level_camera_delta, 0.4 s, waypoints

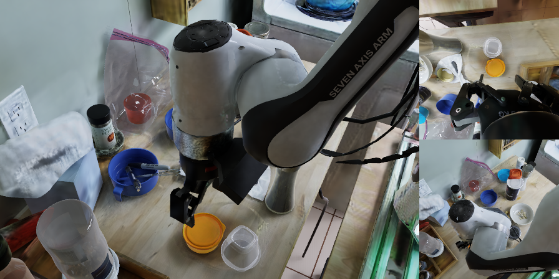R -5 595 418, 0 100 0, -56 0 -83, 88. Camera 713, 1 71 70, 100 -1 0

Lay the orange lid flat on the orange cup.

done
